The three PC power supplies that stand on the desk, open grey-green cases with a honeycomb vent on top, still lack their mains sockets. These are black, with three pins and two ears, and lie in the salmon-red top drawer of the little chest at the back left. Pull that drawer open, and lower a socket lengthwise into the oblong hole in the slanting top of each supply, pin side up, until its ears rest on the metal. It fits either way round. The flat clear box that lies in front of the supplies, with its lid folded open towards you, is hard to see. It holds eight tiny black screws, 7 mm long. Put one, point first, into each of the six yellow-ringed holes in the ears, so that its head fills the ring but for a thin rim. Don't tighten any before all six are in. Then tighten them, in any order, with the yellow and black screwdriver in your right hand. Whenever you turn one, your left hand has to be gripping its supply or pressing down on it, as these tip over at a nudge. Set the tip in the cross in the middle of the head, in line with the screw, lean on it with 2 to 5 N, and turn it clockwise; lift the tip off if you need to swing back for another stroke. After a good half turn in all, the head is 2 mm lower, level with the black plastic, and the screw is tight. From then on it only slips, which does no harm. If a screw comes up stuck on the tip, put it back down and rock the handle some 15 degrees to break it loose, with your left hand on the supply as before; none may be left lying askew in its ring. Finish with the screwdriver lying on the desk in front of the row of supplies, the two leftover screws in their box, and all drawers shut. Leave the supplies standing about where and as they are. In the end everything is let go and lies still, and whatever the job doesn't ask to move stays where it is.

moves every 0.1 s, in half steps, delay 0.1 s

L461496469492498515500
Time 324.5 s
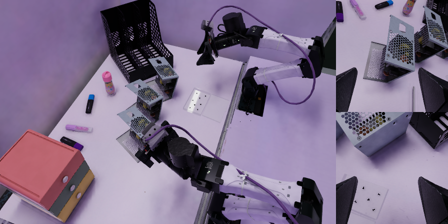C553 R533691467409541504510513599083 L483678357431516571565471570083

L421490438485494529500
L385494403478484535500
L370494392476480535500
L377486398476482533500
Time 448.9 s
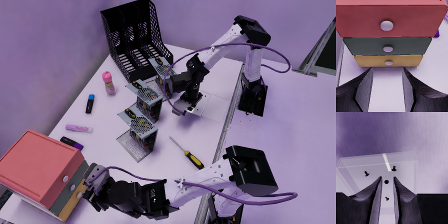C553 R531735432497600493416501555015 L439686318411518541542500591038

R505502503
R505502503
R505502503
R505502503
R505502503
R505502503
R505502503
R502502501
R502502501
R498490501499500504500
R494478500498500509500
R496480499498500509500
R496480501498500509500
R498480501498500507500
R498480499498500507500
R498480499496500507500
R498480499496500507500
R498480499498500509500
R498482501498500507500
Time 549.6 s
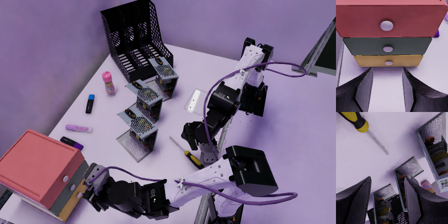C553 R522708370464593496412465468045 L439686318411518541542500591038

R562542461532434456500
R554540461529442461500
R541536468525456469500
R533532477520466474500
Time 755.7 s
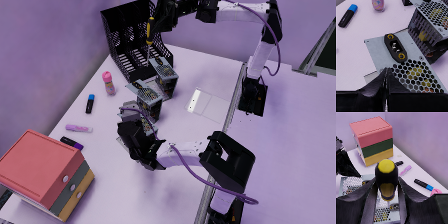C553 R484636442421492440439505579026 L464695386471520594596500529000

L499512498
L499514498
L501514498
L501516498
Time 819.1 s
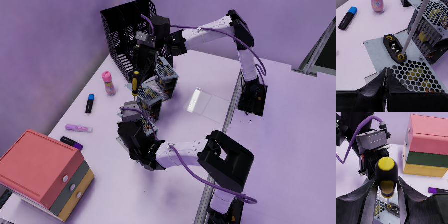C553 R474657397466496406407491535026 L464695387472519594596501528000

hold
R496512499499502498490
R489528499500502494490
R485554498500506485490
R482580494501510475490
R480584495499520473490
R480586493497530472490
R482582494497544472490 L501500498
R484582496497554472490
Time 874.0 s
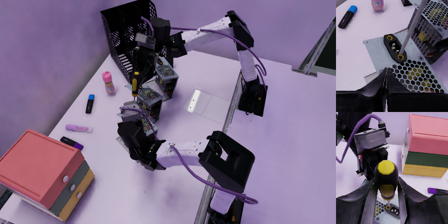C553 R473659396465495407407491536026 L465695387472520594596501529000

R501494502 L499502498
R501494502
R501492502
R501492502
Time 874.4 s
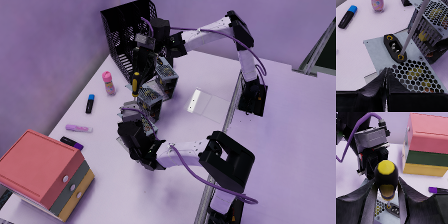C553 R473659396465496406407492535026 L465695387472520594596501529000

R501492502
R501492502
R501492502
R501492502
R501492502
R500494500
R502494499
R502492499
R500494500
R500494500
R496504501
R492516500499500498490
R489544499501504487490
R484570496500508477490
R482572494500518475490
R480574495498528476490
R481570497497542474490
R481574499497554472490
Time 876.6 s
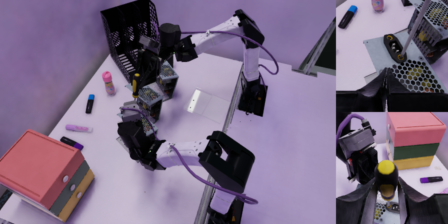C553 R473660396438494422422498563026 L465695387472520594596501529000

R489604511501562458490
R491610513503562456490
R493612514505562457490
R496614518505562457490
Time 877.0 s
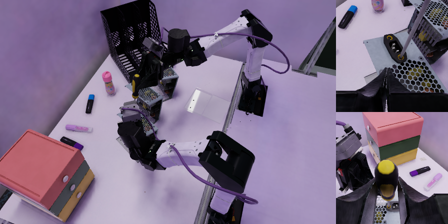C553 R472660396420495441441503580026 L465695387472520594596501529000

R498610517504562460490
R499608519504562460490
R499608521504562462490 L500500500
R501610520506562461490
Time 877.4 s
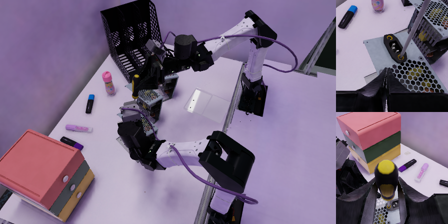C553 R472660396408496460460506591026 L465695387472520594596501529000

R503606518507560463490
R502602516507558463490 L500498500
R501598510508550467490
R499596504510542468490
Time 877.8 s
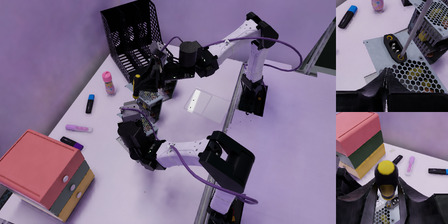C553 R472660397401499487487512598026 L465695387472520594596501529000

R501564502504528478490
R501532502501516487490
R506498507495510497490
R511466510491506506490 L500496500
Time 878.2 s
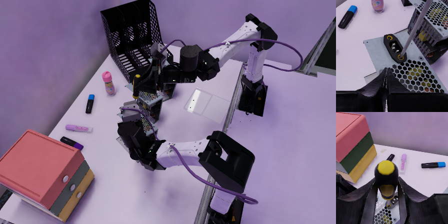C553 R472660397400500496496514599026 L465695387472520594596501529000

R520450511490506511490 L500496500
R527432516489504513490 L500496500
R525434516489504513490 L500496500
R522446511489504513490 L500494500
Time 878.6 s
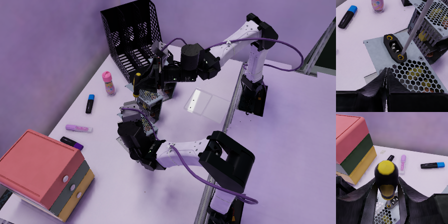C553 R474656399400498497497515599026 L465695387472520594596501529000

R514470505492504508490 L500494500
R506490500493504506490 L499494498
R500500500500500500490 L499494498
L499494498
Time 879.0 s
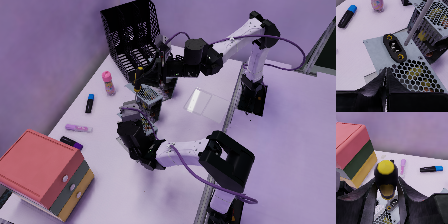C553 R475654400400496498498516599026 L465695387472520594596500529000

L500494500
L499492498
R500496500 L500492500
R500496500 L500492500
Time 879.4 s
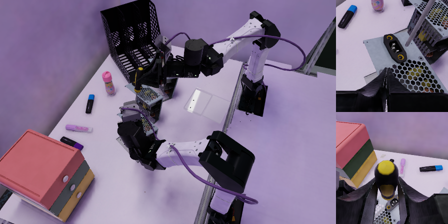C553 R475654400400497498498516599026 L465695387472521594596500529000

R500496500 L500492500
R500496500 L499492498
R500496500 L499492498
R500496500 L500492500
L500490500
L500490500
R500496500 L500490500
L500490500
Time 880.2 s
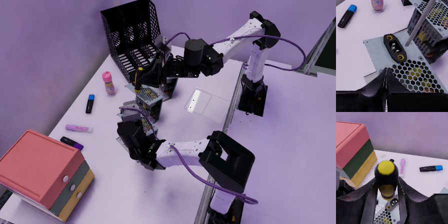C553 R475654400400497498498516599026 L464695387472521594596500529000

L499490498
L500490500
L500490500
L500490500
L499490498
L499488498
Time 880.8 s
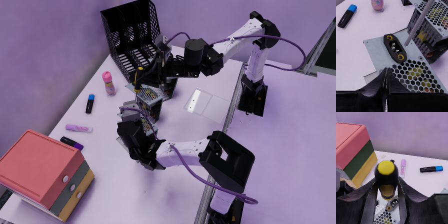C553 R475654400400496498498516599026 L464695387472521594596500529000

L499488498
R523502502529492478490 L499488498
R547502506557484458490 L500488500
R566494501576476451490 L500488500
R580482497581468453490 L499488498
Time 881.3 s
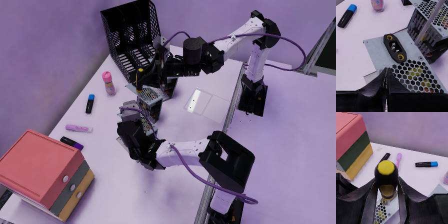C553 R476655400400506496496505600026 L464695387472521594596500529000

R589504491581462455490 L500488500
R585538485583460455490 L500488500
R583570484585458452490 L500488500
R579580487583456453490 L499488498
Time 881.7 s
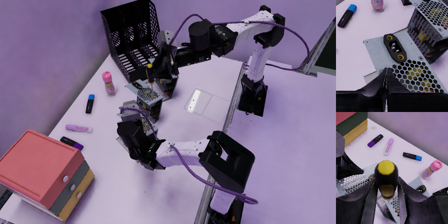C553 R486649398404524486480475595026 L464695387472521594596500529000

R579582487581454455490 L499488498
R575582488578452458490 L500488500
R575594486578450460490 L500488500
R572604485578448458490 L499488498
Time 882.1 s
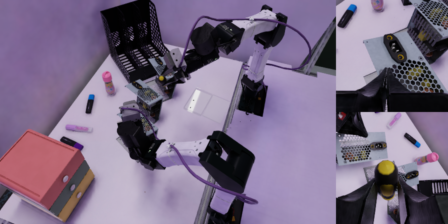C553 R497659396415548478453450572026 L464695387472521594596500529000

R571612485576446459490 L499488498
R571620485576444459490 L500488500
R571622487573442457490 L500488500
R575626488573442457490 L499488498
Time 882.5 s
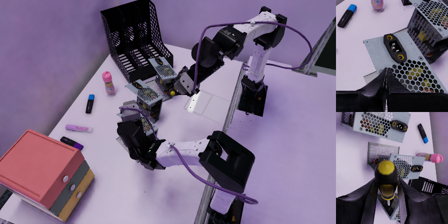C553 R506670393429566477431440541026 L464695387472521594596500529000

R577638492573440456490 L500488500
R579646495574438453490 L500488500
R582648499574436451490 L500488500
R583644500571436450490 L500488500
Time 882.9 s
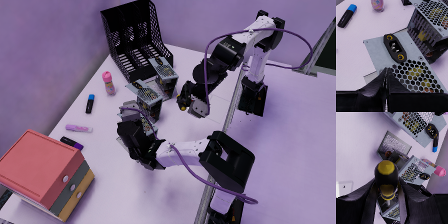C553 R514682390444580480417444509026 L464695387472521594596500529000

R587642501569434448490 L499488498
R590638505568434446490 L500488500
R589634509565436447490 L500488500
R590628511563438448490 L500488500
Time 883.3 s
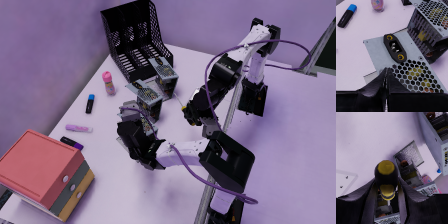C553 R523700385466594490413465467026 L464695387472521594596500529000

R581616516555446452490 L500488500
R573602516551452457490 L500488500
R559588517540464464490 L500488500
R551578519534474472490 L499488498
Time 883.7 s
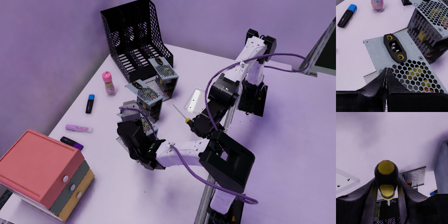C553 R530713382481598500419484443026 L464695387472521594596500529000

R541572522527482478490 L500488500
R535572522524488481490 L500488500
R530572521521492484490 L500488500
R529572523519494485490 L500488500
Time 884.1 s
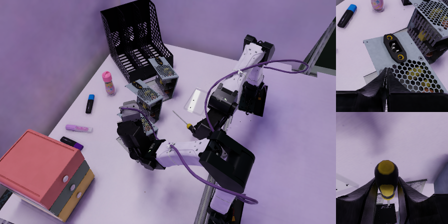C553 R531720382484599503422489438026 L464695387472521594596500529000

R533568530521496484490 L499488498
R537562538522496482490 L499488498
R537548536523496484490 L500488500
R534538534521496484490 L500488500
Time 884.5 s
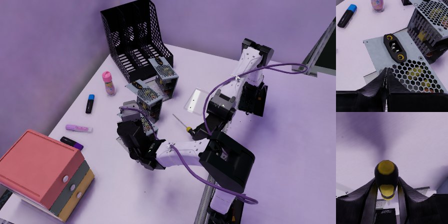C553 R532726383485599504422491438026 L464695387472521594596500529000

R532532533521496484490 L500488500
R533530530521496484490 L500488500
R534528532521496484490 L500488500
R534528532521496484490 L500488500
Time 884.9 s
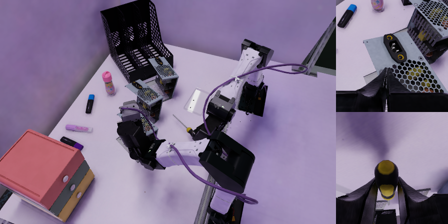C553 R532726383485599504422491438026 L464695387472521594596500529000

R531526531519496487490 L500488500
R526516528515496488490 L499488498
R518506522512498491490 L499488498
R510498514507500494490 L500488500
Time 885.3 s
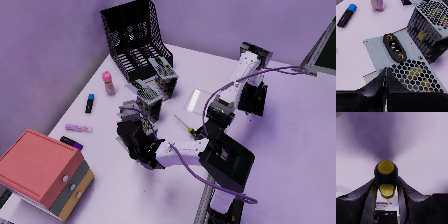C553 R535730385490599511423499436026 L464695387472521594596500529000

R504496507 L500488500
L500488500
R497496497 L499488498
R495496495 L500488500
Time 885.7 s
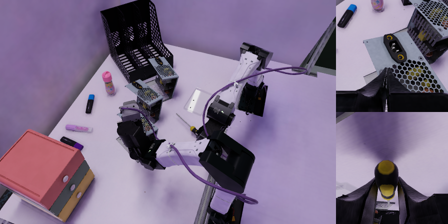C553 R536730387492599513423502436026 L464695387472521594596500529000

R495496495 L500488500
R495496495 L500488500
R495496495 L500486500
R495498495 L500488500
R495496495 L499488498
R495498495 L500488500
R495498495 L500488500
R495498497 L500488500
R497498497 L500488500
L500488500
L500488500
R498508499 L500488500
R498516499 L499488498
R500522500 L500488500
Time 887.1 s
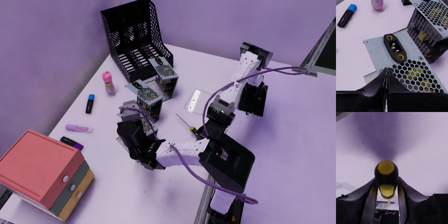C553 R536729386492599512423501436026 L464695387472521594596500529000

R502526501 L500488500
R503528505 L500488500
R507532511 L500488500
R510532514 L500488500
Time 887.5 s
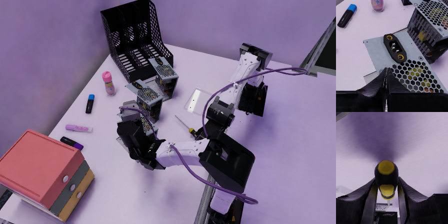C553 R534731384490599510423499436026 L464695387472521594596500529000

R512528515505500497490 L500488500
R510522514505500497490 L500488500
R510518514 L500488500
R510518516505500497490 L499488498
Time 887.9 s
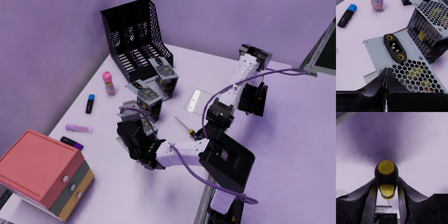C553 R535732384490599510423499436026 L464695387472521594596500529000

R510518516505500497490 L500488500
R510514514505500497490 L500488500
R506508509 L500488500
R503502503 L500488500
